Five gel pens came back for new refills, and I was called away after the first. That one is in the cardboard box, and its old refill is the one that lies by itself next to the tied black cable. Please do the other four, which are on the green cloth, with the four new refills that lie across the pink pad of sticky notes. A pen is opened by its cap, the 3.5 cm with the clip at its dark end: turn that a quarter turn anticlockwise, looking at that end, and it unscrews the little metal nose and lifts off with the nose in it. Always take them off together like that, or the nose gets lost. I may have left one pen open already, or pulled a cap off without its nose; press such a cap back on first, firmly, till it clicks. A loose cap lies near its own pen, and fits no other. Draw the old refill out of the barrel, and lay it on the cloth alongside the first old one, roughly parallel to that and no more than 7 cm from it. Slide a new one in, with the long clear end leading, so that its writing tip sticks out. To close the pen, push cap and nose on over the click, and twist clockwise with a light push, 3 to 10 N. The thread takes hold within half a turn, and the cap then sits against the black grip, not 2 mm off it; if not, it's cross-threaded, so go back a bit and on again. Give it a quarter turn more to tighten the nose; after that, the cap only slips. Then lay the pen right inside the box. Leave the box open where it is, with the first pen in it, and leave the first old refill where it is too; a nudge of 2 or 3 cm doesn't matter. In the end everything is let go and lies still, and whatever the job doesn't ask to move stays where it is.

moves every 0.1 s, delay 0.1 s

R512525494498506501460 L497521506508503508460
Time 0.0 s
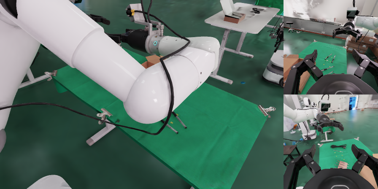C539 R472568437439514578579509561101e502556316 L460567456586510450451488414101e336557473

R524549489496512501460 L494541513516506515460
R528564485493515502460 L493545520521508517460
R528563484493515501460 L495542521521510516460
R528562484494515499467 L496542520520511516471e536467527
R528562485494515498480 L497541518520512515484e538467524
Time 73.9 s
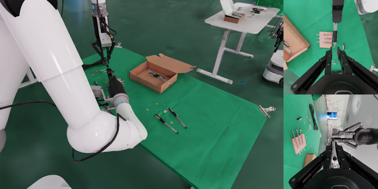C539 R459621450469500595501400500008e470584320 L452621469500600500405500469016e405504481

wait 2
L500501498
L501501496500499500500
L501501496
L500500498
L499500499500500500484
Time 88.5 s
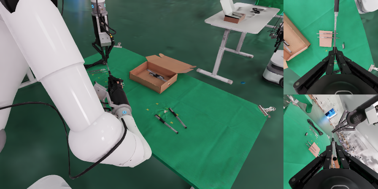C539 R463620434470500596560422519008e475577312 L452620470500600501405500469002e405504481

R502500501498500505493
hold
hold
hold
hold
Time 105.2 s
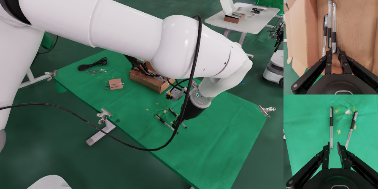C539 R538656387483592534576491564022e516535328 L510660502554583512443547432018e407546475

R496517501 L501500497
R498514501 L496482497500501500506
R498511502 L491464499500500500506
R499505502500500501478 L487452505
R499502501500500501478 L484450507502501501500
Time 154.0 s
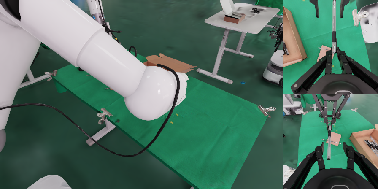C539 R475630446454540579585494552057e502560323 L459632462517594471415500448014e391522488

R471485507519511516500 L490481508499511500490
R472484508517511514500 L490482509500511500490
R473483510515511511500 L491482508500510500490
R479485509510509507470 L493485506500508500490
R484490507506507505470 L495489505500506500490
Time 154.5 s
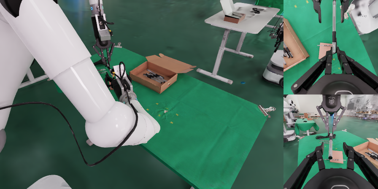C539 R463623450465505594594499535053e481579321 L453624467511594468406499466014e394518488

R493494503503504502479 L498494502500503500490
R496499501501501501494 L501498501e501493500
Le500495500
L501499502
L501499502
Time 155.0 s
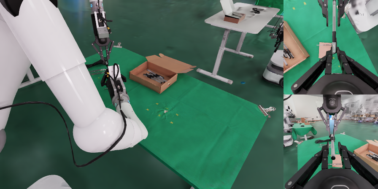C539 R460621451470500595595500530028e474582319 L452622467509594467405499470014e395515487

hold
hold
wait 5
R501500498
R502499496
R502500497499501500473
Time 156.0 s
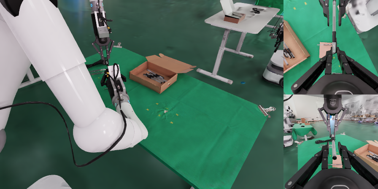C539 R460620451470500595595500530028e474582319 L453621467510594467405499469014e395515487

R501501498499501500473
R500502499499500501484
R501502499499500500493
R500502499500500500493
R500503499500500500493
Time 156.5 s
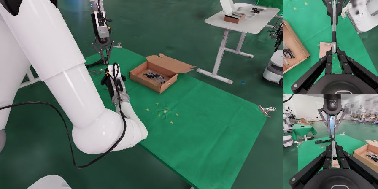C539 R460620450470500595595500530008e474581318 L453621467510594467405499469014e395515487

R500502499507500477493
R500502500514500453493
R500502500516500447493
R500502500516500447493
R501502499517500447493
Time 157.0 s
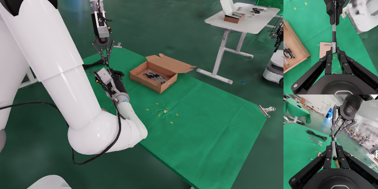C539 R460620450470500595573436523008e471583319 L453621467510594467405500469014e395515487

R501502499517500448493
R501501500517500448493
R500501500517501448493
R502501496509501471493
R504501491502500495493
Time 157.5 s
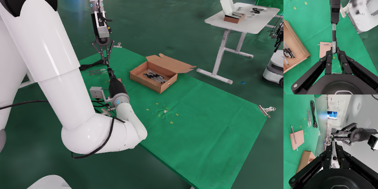C539 R460620450470500595487401496008e466585320 L453621468510594467405500469014e395515487

R508501480499500503493
R511500471498500506493
R511500464498500507493
R511499461498500507493
R509499468498500506493
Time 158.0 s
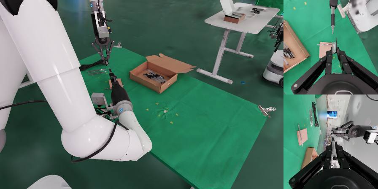C539 R464620437470500595495400499008e468583316 L453621468510594467405499470014e395515487

R507499476499499504493
R503498488
R501497497
R499497500
R498497500
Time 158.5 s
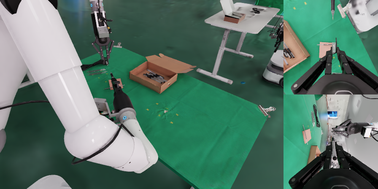C539 R467621429470501595500400501008e471581314 L453621468510594467405499469014e395515487

R498498500
hold
hold
hold
hold
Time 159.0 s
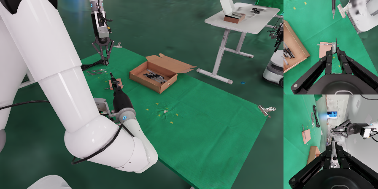C539 R467620429469500595500400500008e471581314 L453621468510594467405499469014e394516487

L491524506499492500490
L481548513498484500490
L469562518499480501490
L468563518500479501490
L473559515500482501490
L474557514501484501490
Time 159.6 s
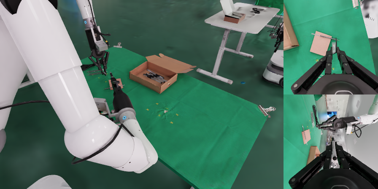C539 R466620429469500595500400500008e471581315 L444647475521594472419500441014e378529490

L483545506501490501490
L489533500500497501490
L497520499
Re504496497 L499513498
Re504496497 L501506498500500500514
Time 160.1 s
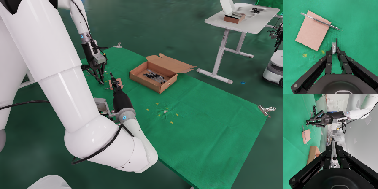C539 R466620429469500595500400500008e471581314 L439661477522594474424500435014e373537489

R502502499 L501502498500500500511
L500501499500500500509
L500501499
hold
hold
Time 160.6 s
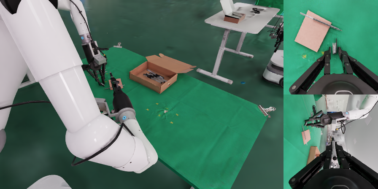C539 R466620429469500595500400500008e472580314 L440662477523594474425500434024e373537489

hold
L503475497501503501500
L506450495502506503500
L519435496508515505491
L527434494513521507491
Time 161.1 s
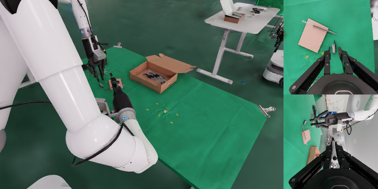C539 R466620429469500595500400500008e472580314 L440651475517595475421498439023e377530490

R495500517 L534434487517524507494
R489500535 L533436488519523507500
R483498544 L524452491515518505500e550461476
R483499544 L518467495511512502500e532473481
R487498535 L507485498506506501500
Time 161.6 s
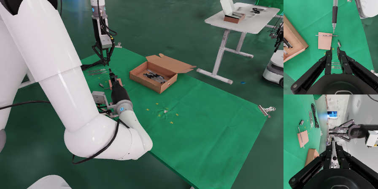C539 R463621442470501595500400501008e470582317 L452624469501600496406499466016e402508483

R490498525 L503494500502502500500
R494499512 L499499502
R496499504 L499499502
R498500500
hold
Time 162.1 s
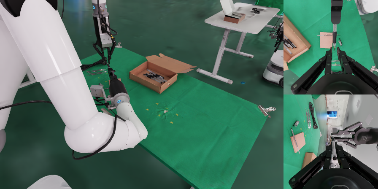C539 R460620451470500595500400500008e468585321 L453621469500600499405500470016e406505481

R498500500
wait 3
L501500499500501500500
L502499498500503500500
L502499498
L502500498
L502500498500500500484e503494497
L501500498500500500484e503494497
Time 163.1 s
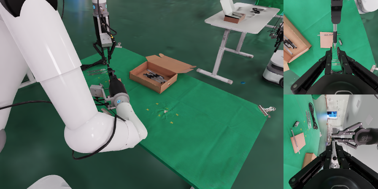C539 R460620451469500595500400500008e468585321 L453621469500600500404500471012e406505481

L502499500500501500492
L503499500
L502500499
hold
R503501488 L500500502
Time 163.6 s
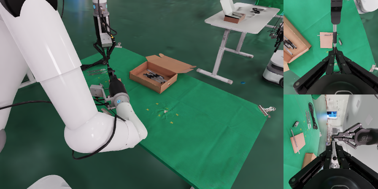C539 R460620451469500595500400500008e468584320 L454621468500600499404499472002e406504480

R507501476 L499500504
R511501460 L497500511
R514501452 L495500517
R512501458 L492500525
R509501468 L490501531
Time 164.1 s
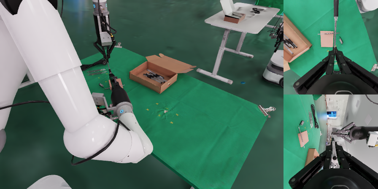C539 R464620435469500595500400500008e470582315 L453621472500600499404500473002e404504481

R506500483 L487501536
R503499494 L485501537
R502498500 L474515529499480501499
R503499500 L464529519498462502499
R503499500500499500493 L457536514498458502499e470514513
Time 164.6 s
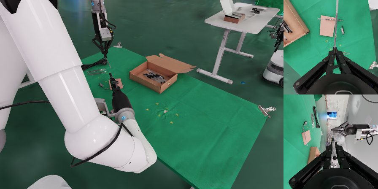C539 R465621429469500595501400500008e471580314 L444626488500600499415499448002e395507486

R503499501 L458536514498458502499e469514512
L459535513498458502499
L459536513499457502499
L457536513500458502499
Re507497501 L457536513501458501499
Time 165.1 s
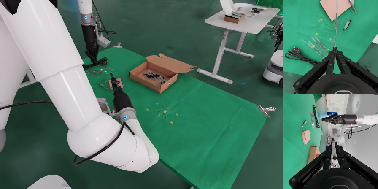C539 R466620429468500595500400500008e473580315 L426643495500600497478497403002e381515491

Re507497501 L459537512502460501499
R502501499 L460538512502463501499
L473534506501478501499e481524500
L485529501500492501499e492523499
L494521497
